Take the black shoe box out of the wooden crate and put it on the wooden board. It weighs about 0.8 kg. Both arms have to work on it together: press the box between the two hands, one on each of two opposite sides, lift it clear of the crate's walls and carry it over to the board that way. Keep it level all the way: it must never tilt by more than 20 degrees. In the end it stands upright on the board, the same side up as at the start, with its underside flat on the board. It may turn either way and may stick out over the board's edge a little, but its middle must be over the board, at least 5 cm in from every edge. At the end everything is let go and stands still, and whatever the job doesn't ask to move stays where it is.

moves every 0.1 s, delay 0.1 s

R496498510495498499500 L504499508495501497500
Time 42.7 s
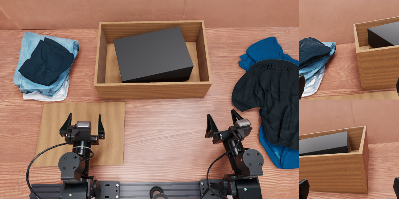C569 R560681306479504598597514520092 L443679305497508600598518501091

R492497520490495499500 L509498515489502495500
R487495530485493498500 L515494523485503492500
R482485535487491498500 L516478528488501491500
R479479542488490497500 L516473534489500490500
R477478546488489497500 L517474538488500489500
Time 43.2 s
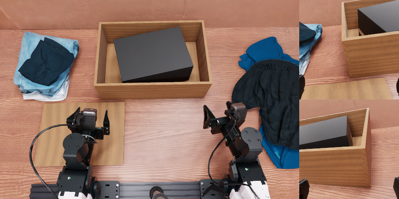C569 R557684318473528592596518522092 L449684313504535594599509492091

R475478549488489497500 L520476541487500488500
R474480551487488498500 L523477543486501487500
R472479553487488498500 L525478544485502487500
R472479555488487498500 L527478546486502486500
R471480555488487498500 L531477547486503485500
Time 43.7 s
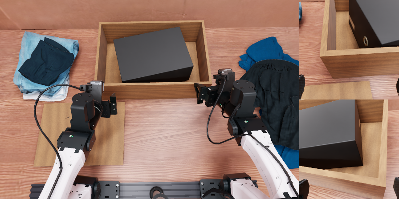C569 R548682340464554576593523528092 L457683330510561579599495491091

R472482555488487499500 L532480546485504485500
R471483553488487499500 L532481544485504485500
R472484552488487499500 L532481544486504485500
R473485548489488499500 L531482541487504486500
R475486546491488500500 L530483538487504486500
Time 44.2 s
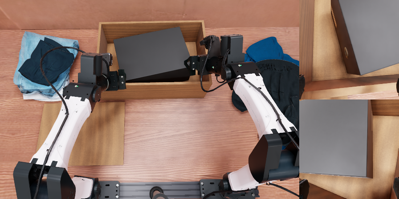C569 R540680361457574552590530532092 L467682346522579557597478494091

R477489540491489500500 L527485533488504487500
R479491537492489500500 L525485531489504487500
R483492524497491501500 L518486522495503490500
R487493514502493502500 L512487515500502493500
R491493504503495502500 L508488506502501495500
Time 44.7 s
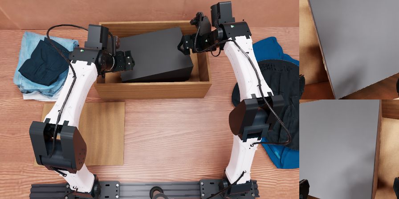C569 R536679373454581537587533535092 L474681355532585541594466495091

R492492503503496502500 L506488506503501497500
R493495502502497502500 L504489506502501497500
R493495502502497502500 L504490506502500498500
R494498501 L503492505
R496500501 L502498502
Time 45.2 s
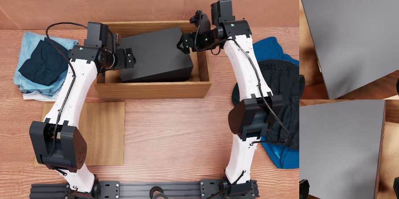C569 R534677374452579538586534538092 L475678356535583543593464495091

R498501501
hold
hold
hold
hold
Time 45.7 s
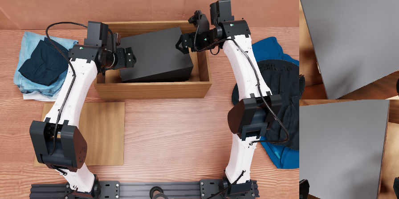C569 R534678374451578538585534540092 L475679356535583543593464495091

hold
R496514508 L499516508
R492529515 L497532516
R492544516 L496546519
R494555512495501499500 L495555513497500500500
R495549505493501499500 L497548506496500501500
R494538499493502499500 L501537503496500501500
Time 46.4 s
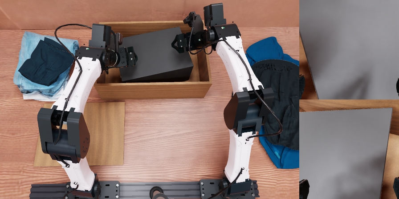C569 R530689382450577540585533542092 L475691365535582545593463495091

R495523496495502499500 L502522499
R498514495496502499500 L501514497
R502512495496503499500 L500511495
R504512495496503499500 L499510495
R505512495495503498500 L499510496
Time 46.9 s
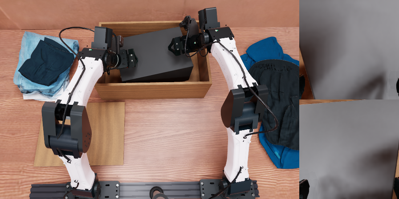C569 R528692382449577539584533543092 L475694366535582544593463495091

R505511495496503498500 L499511495
R504509496497503499500 L499509495
R503507497497502499500 L500507496
L500502499
R501496501
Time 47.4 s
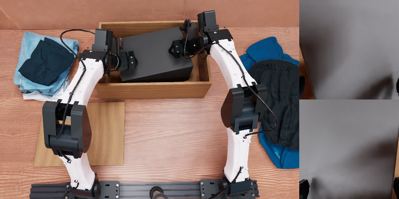C569 R529696381451579537585534539092 L475696364535583543593463495091

R500495501
R500495501
R500496501
R500495502
R500495502
R500496502
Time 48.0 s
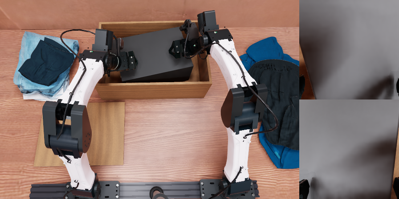C569 R529695381452579537586534539092 L475697364535583543593464496091

R500498501
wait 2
R489498496500497502500 L510498499501503498500
R478496492500495505500 L520496499501505496500
R462493484498490509500 L533492495501509491500
R449490477497486513500 L542487493500512487500
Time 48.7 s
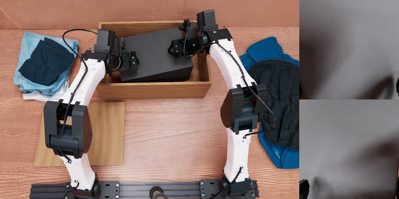C569 R528695381451579537585534540092 L477696364535583543593464494091

R427480464496479520500 L563476487502519481500
R405470451495471527500 L583465482504526475500
R406455453498472526500 L581451483506527476500
R407439454501473526500 L580438484508528477500
R407424452503477525500 L579422484511531478500
R408411451505481525500 L578407487516533478500
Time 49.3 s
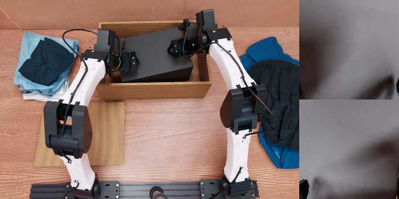C569 R527694380453580537586533539092 L477696362534585539593464496092

R409393446508486526500 L575386493523536476500
R408375442512489527500 L573371495529538474500
R405368436514488529500 L568360492531538471500
R403375432513485530500 L565355485532537469500
R402392426510482528500 L562353478531536470500
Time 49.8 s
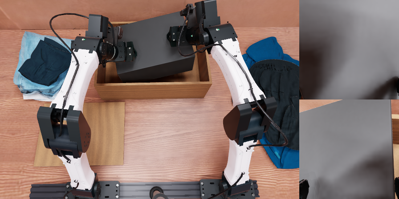C569 R525663379462569562593527527092 L474676367540580545592463484092

R402408422507479526500 L560351471531535471500
R404423413502478523500 L556356454530535473500
R407433406499477521500 L554363437529537475500
R412447397493477519500 L554376416524539477500
R418455393491477518500 L552381408523540478500
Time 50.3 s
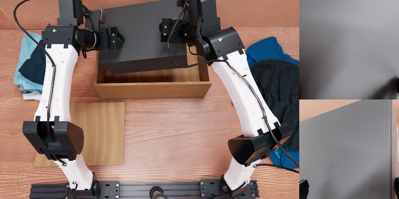C569 R516641362467563570594528519092 L464656362543575550590461479092

R423465392488478517500 L551391399522539478500
R428473394486479516500 L549401394522538477500
R431482398485480515500 L548413395522535476500
R433487403485481515500 L546429397519533476500
R434489402485481515500 L543441405520529474500
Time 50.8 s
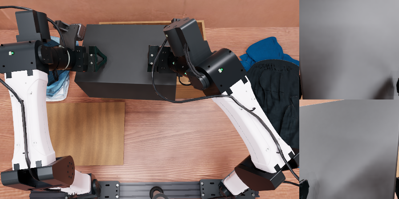C569 R507638330470574560595527515092 L454642331544576548590466472092

R436491398485481515500 L541449410521526473500
R433496405485479515500 L535456423527521472500
R431503413485477514500 L529460437533517473500
R429516430485477512500 L522469454535514475500
R429527442484478510500 L516475468537512478500
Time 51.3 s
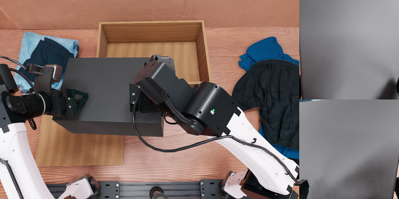C569 R494638304464579550593529521092 L441646305542572556591465477092

R426535453484479509500 L508484481534510483500
R424540459484481508500 L500491490532508487500
R420547462484483507500 L492501498526509490500
R418550462484484507500 L486510504521510492500
R417551462485485508500 L484519508516512492500
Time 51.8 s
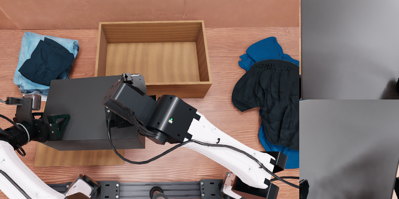C569 R476653300462583542592530525092 L424663297539568561591464481092

R418551459485486508500 L484524509512512493500
R422549457485487509500 L488526504510512494500
R424546456486487510500 L491528499508511494500
R433537457488487511500 L501523501508509493500
R440530458489487512500 L509517507509508491500
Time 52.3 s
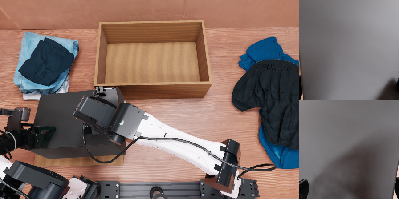C569 R457677299466587536594527522092 L405687293541575552591464479092

R449519460490487513500 L518509511510507490500
R453512460491487514500 L523504512510506488500
R455508460491486514500 L527502512511505487500
R457510459491486514500 L529505512510504485500
R461518458489487511500 L532506508507504484500
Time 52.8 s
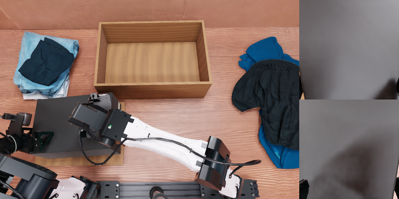C569 R454685299466587536594528521092 L402695294540575552592468476092

R464525455487487509500 L533509503502504483500
R472524462488489506500 L525507502501503487500
R479523469490491503500 L517507501501502491500
R486517476492493501500 L510502499500501494500
R494510483495495500500 L502498499500500498500
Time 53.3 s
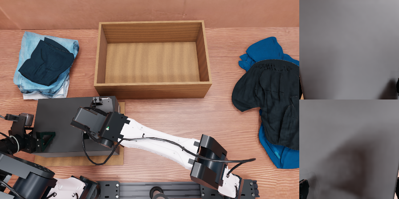C569 R455694299472590533595523519092 L402697294542574553591467475092

R499503487497496500500 L497495499501500499500
R505501489497497499500 L491492498501500500500
R504501489497497500500 L491492498
R504501489497497500500 L493493500
R504501490498497500500 L493492501
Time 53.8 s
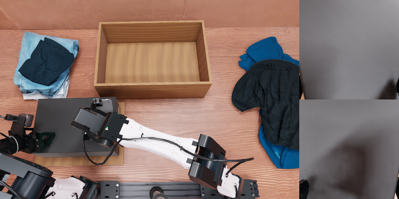C569 R455694298471591531595523520092 L402697293543574551590465474092

R503499491499497500500 L493491502
R503498492 L493491502
R503498493 L493491502
R503497496 L494493502
R502495499 L497495502
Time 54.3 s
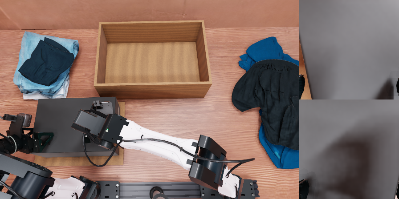C569 R456695295471591529595523521092 L401696293542575551591467474092

R501496501 L499497502
R501498501 L500498502
hold
R501502501
hold
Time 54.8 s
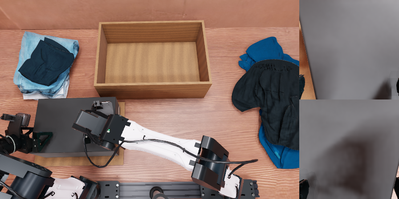C569 R456694295470591529595524522092 L400695294542574553591467474092

hold
R505494501 L495494500
R510488501 L490488499
R515472502 L485475500500500503500
R517460503 L484465499500501507500
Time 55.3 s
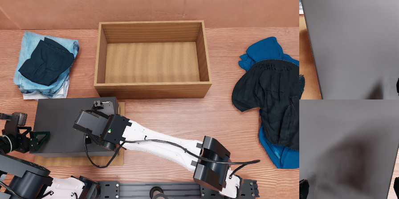C569 R459692294471591529595523523092 L398690294543573553590465475092

R513448504 L483456500500501510500
R508439507501501504500 L483453498499501512500
R504453508501501505500 L489469497498501509500
R500472508501501505500 L494487497498501507500
R499491506 L499499495497501503500
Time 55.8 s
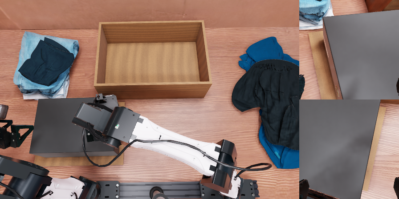C569 R463674294470591530594523523092 L392675295537576554593474474092

R500498505 L500500496498500503500
R499498505 L500500496498500503500
R499498505 L500500496498500503500
R499499504 L500500497
R499502502 L500499498
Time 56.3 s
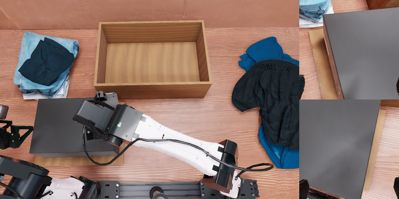C569 R463673295469591530594524523092 L392676294536577552593474474092

R499504501 L501498499
R499504501 L502498499
R499504501
R499505500
R499505500
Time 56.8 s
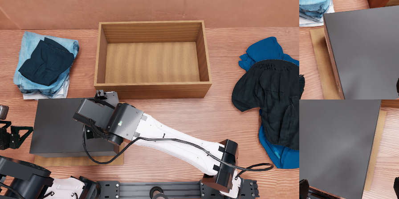C569 R463673295469591529594525523092 L393674294535578552593476474092

R499503500 L501502500
L501502500
L501502500
hold
hold
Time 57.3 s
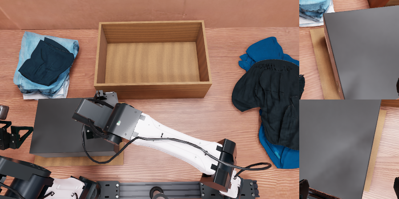C569 R463674295470591529594524523092 L393675294535578552593476474092

hold
hold
hold
hold
hold
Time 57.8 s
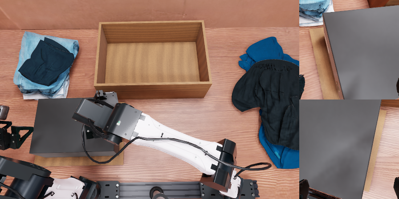C569 R463674295470591529594524523092 L393675294535578552593476474092

hold
hold
hold
hold
hold
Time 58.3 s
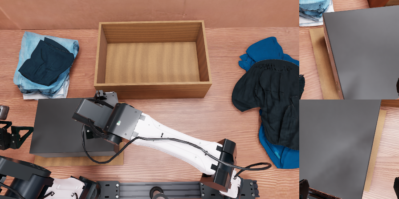C569 R463674295470591529594524523092 L393675294535578552593476474092

hold
hold
hold
hold
hold
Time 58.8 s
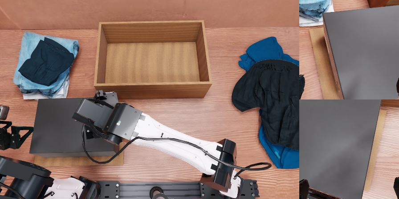C569 R463674295470591529594524523092 L393675294535578552593476474092

done
